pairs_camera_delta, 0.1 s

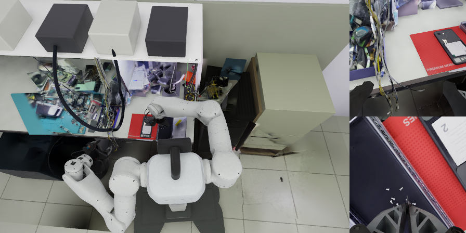R -92 61 1344, 2 47 88, -74 -58 33, 2. L -412 158 1176, 27 -41 87, 94 29 -16, 82. Camera 1257, -2 -47 -88

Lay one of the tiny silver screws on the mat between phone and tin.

R: position x=+0 y=+0 z=-2 rotation rx=-0.1 ry=-0.1 rz=+0.1 grip=-2
